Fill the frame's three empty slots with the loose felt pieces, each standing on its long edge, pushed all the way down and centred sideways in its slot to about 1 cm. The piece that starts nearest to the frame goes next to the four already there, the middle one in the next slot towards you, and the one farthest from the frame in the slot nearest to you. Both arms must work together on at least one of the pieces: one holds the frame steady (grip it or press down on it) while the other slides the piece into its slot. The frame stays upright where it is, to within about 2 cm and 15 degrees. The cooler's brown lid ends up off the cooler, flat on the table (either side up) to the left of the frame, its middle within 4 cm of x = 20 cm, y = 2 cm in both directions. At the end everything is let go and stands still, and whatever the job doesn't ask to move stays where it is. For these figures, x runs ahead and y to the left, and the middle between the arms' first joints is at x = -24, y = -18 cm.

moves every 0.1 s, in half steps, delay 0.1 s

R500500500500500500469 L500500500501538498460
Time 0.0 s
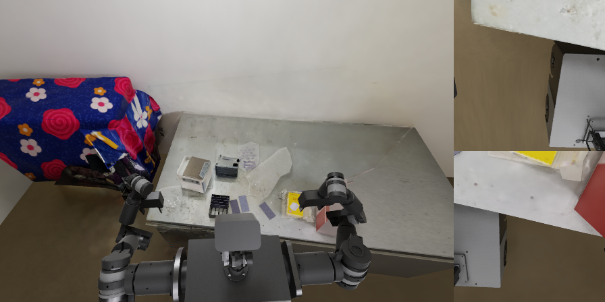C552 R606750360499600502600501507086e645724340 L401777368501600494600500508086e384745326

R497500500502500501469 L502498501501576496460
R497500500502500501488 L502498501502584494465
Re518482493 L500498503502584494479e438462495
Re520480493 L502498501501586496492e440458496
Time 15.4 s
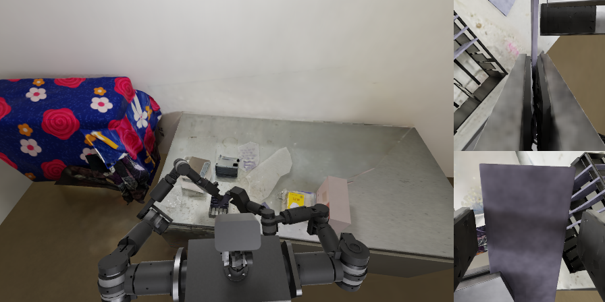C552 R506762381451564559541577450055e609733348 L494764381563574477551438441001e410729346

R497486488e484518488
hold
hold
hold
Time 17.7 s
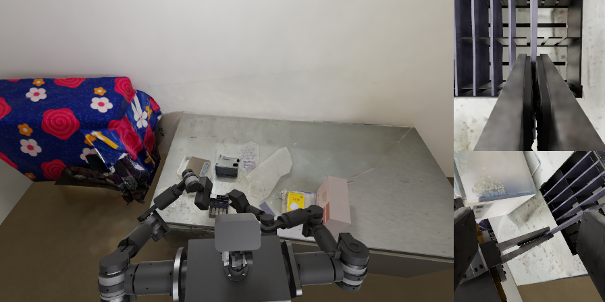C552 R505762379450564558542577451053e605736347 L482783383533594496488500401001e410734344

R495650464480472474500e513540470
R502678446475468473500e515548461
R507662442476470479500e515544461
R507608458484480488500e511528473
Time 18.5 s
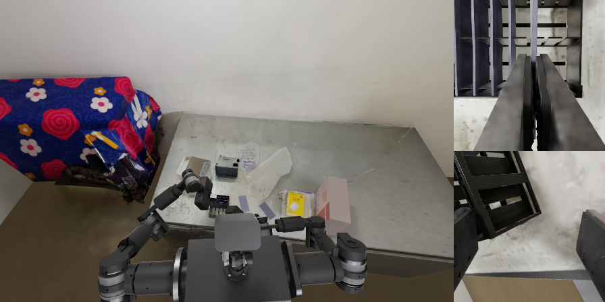C552 R505800367453582532567557453053e608745339 L482783383533594496488500401001e410734344

hold
R500504497
R500504500
R500504500
R500506500
hold
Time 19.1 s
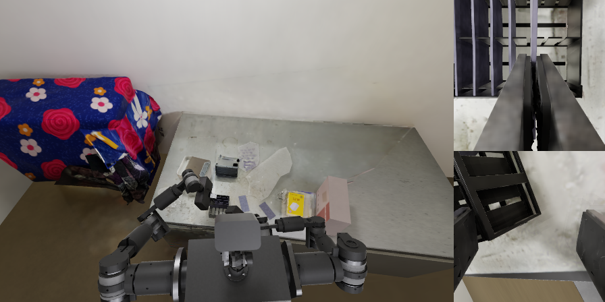C552 R505800368453582532567557453053e608745339 L482783383533594496488500401001e410734344

hold
R501504498
R501506498
R500506500
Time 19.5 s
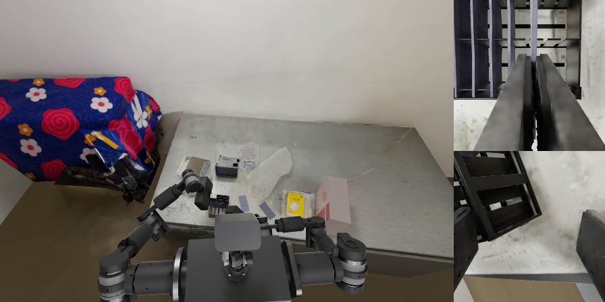C552 R505800368452582533567558453053e608745339 L482783383533594496488500401001e410734344

R500506500
R500500500
hold
hold
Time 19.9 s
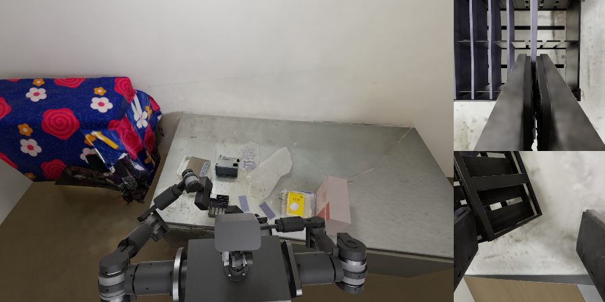C552 R505800368452582533567558454053e608746339 L482783383533594496488500401001e410734344

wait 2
L503506502e503500500
L509518505500498500500e510504497
L512522504e511506496
L507512500e507502498
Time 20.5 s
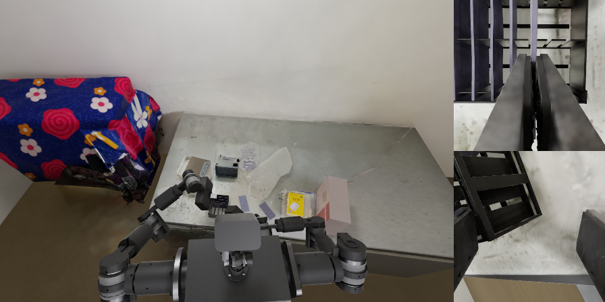C552 R505800368452582532567558454053e608745339 L483786384533594496489500401001e410735343

hold
hold
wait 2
L502500501500498500500
hold
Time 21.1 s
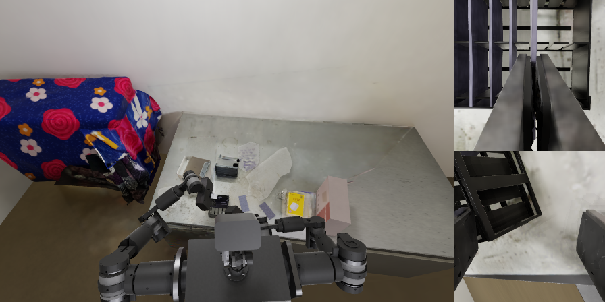C552 R505800368452582532567558454053e608745339 L483786384533594496490500401001e411735343

L500502500
L500504500
L500506500
L500506500
hold
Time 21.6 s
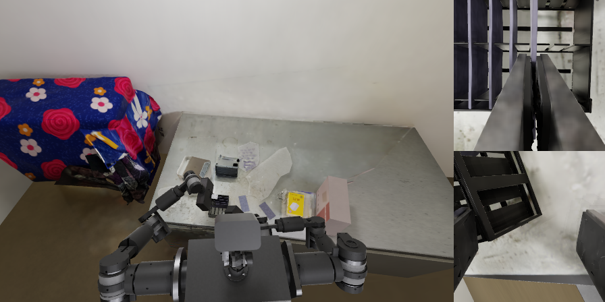C552 R505800368452582532567558454053e608745339 L484787383534594496490500401001e411735343

L500504500
L502504501
L502504501
L500506500
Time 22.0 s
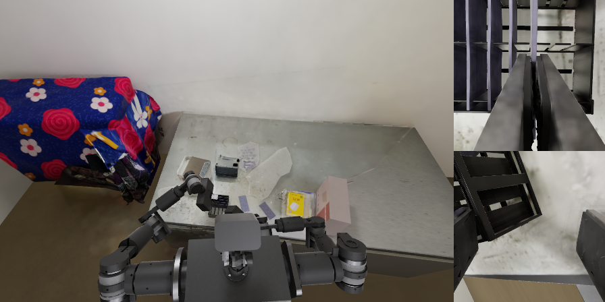C552 R505800368452582532567558454053e608745339 L483788384533594496490500401001e411736343

hold
hold
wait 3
L499518502e501506496
L497552500e497518488
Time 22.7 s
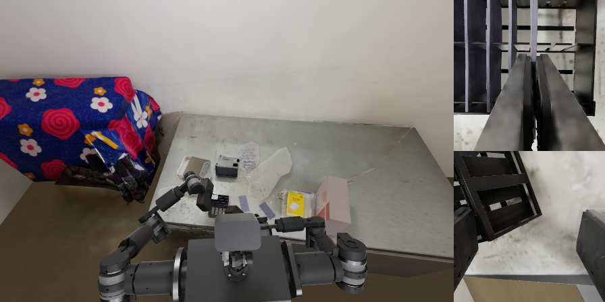C552 R505800368452582532567558454053e608745339 L484790384534594496490500401001e411737342

L496558499e497520485
L498530499e499510492
L500508500
hold
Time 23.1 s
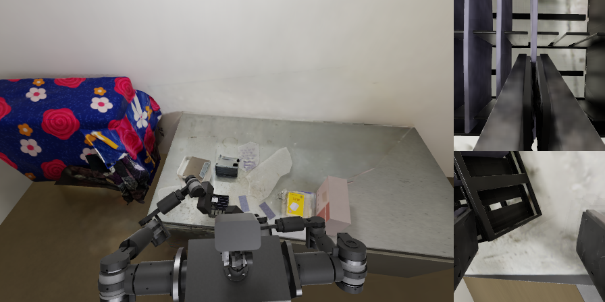C552 R505800368452582533567558454053e608745339 L484797383534594496490500401001e411739340

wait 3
L500504500
L500506500
hold
hold
L500504500
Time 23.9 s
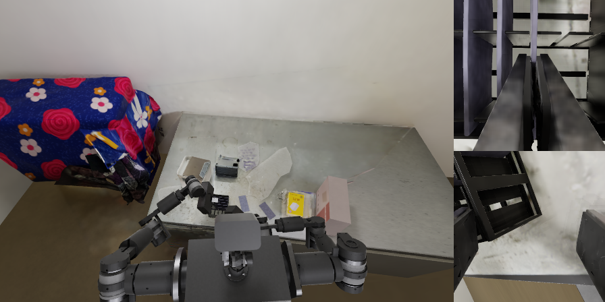C552 R505800368452582533567558454053e608745339 L484798384534594496490500401001e411739340

L500506500
hold
L500500500
hold
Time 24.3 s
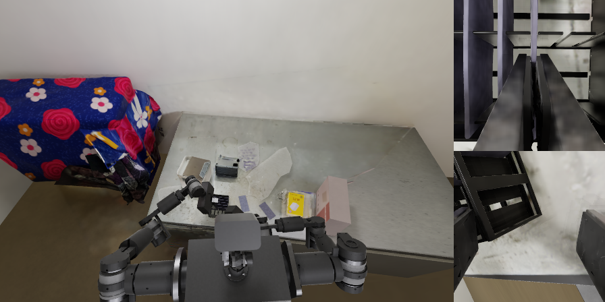C552 R505800368452582533567558454053e609745339 L484798384534594496489500401001e411739340

L500498500
hold
R520458493500500500506 L500470500500500500514
R541414486500500500506 L500440500500500500508
R528442494 L499458502
R508486499 L499490502
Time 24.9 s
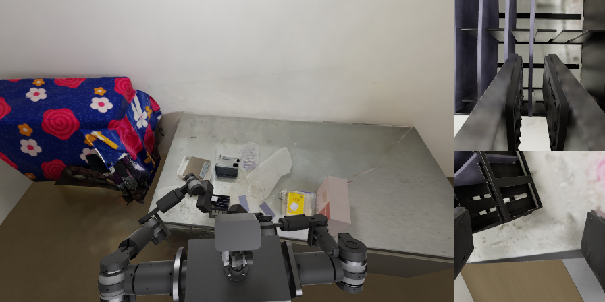C552 R510790366453582532568557454059e611743341 L483791384533594497489500401008e411737342

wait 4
R501500506e499500502
R503502515504498495500e495498504
R507504530506496489500e487494507
R511506544509494485500e481492511
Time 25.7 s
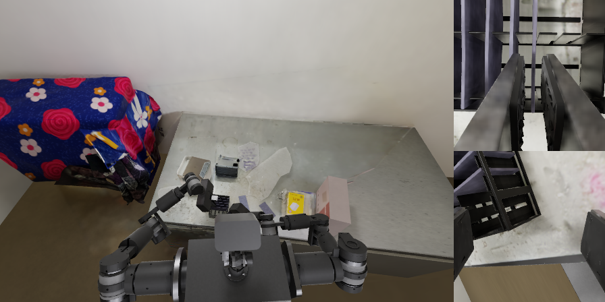C552 R512792369456583533571555455059e611742342 L483791384533594497489500401008e411737342

R514508554510490480500e477488513
R518508559508488476500e473486515
R521504564507488475500e469484517
R523502566508486473500e468480516
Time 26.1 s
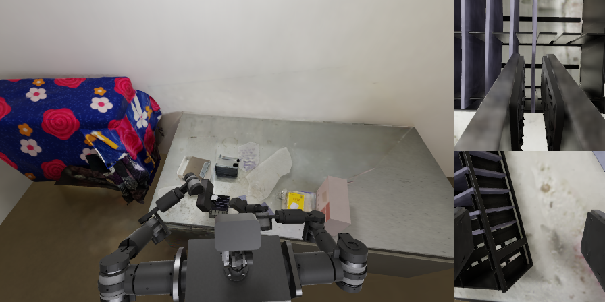C552 R515793380466587536581546464059e606740344 L483791384533594497489500401008e411737342

R525500562505484471500e465478516
R526498555500482470500e462476516
R526496548496480472500e462476513
R525494540494478475500e463474512
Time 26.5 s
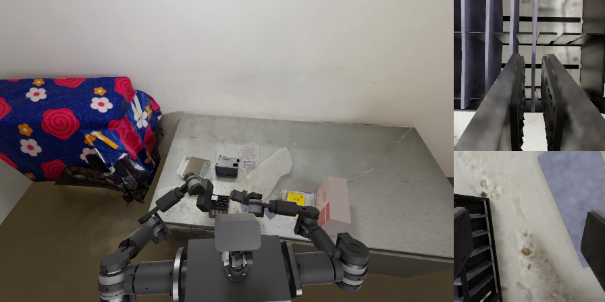C552 R522793394483593533595525479059e598734348 L483791384533594497489500401008e411737342

R524494528490478477500e463474512
R521492519487476477500e461472511
R515492509486476482500e463474509
R513492503487476485500e467476507
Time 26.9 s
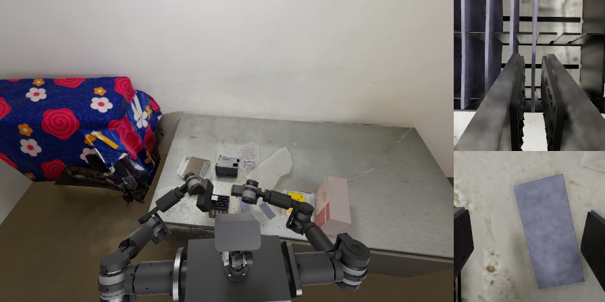C552 R527792399493597523600508495059e590729350 L483791384533594497489500401008e411737342

R511492496484478488500e468476506
R506492492485480491500e469478504
R503492490486482492500e473480502
R503492490488484496500e479484501
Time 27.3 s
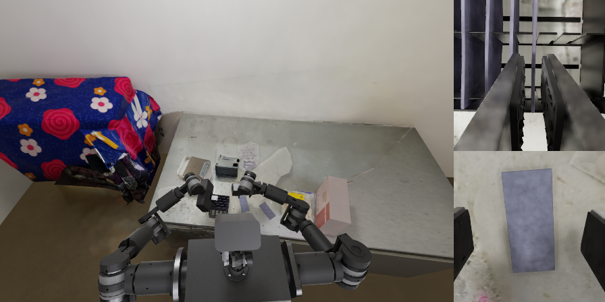C552 R529790398499599511599500511059e585725351 L483791384533594497489500401008e411737342

R502494491491490498500e487490500
R500498493494494498500e492492501
R500498497e494496501
hold
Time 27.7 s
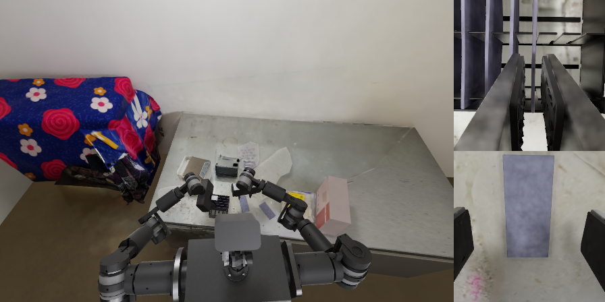C552 R529789396499600506599500516059e582723351 L483791384533594497489500401008e411737342

hold
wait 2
R495522504e494506495
R492570514e478514486
R496602522e467518477
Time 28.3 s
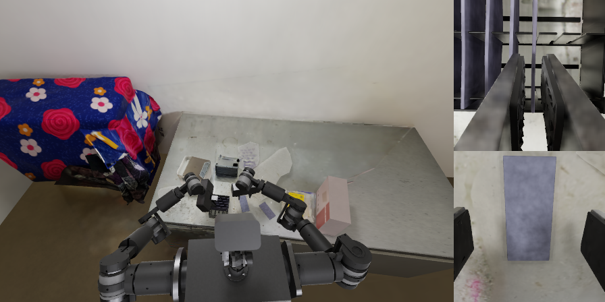C552 R528796398499600506599500516059e580724350 L483791384533594497489500401008e411737342

R503582520e472514481
R502534507e489508491
R500506500
hold
